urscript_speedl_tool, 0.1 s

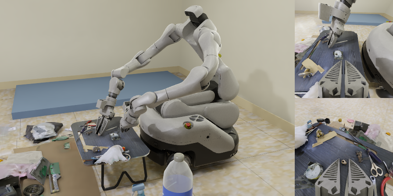R -306 854 1694, -32 86 -40, -78 0 63, 32. L -138 784 1588, -28 73 62, 91 -1 42, 10. Base. Camera 872, 0 34 94, 100 0 0

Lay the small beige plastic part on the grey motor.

speedl(in_tool([0.000, 0.000, 0.000, 0.00, 0.00, 0.00]), a=5) # right
rq_move(182) # right
speedl(in_tool([0.009, -0.005, -0.003, 0.01, 0.02, 0.01]), a=5) # left
rq_move(235) # left
set_base([0.000, 0.000, 0.00])
